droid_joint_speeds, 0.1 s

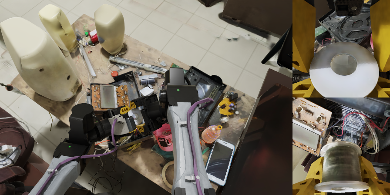R joints 27 118 106 -72 -41 63, 320 129 160, -24 62 -74, -60 -70 -39, 56. L joints 19 64 24 7 43 50, 314 149 134, 80 -45 -40, -60 -70 -40, 43. Camera 150 0 757, 37 20 -90, 48 -88 0

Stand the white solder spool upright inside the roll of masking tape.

[0.00, 0.00, 0.00, 0.00, 0.00, 0.00, 0.59, 0.00, 0.00, 0.00, 0.00, 0.00, 0.00, 0.39]
